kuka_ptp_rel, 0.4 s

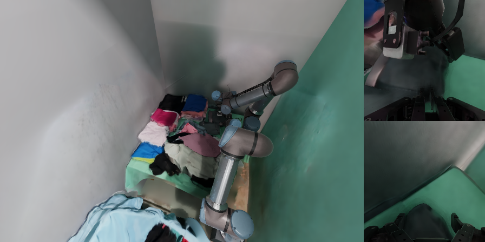R joints -90 -81 -143 -71 72 -52, 200 -553 39, -40 -30 -87, -79 58 17, 84. L joints 0 -50 102 -182 -77 -198, 194 -418 45, 23 -62 -75, -92 -38 3, 12. Camera 233 546 1101, 24 -61 -75, -93 -36 0

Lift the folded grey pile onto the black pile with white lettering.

R: PTP_REL {A1 -0.23, A2 0.03, A3 0.25, A4 -0.20, A5 0.12, A6 -0.03}
R: GRIP(42.7)
L: PTP_REL {A1 0.25, A2 0.56, A3 -1.35, A4 0.76, A5 -0.13, A6 0.10}
L: GRIP(11.6)
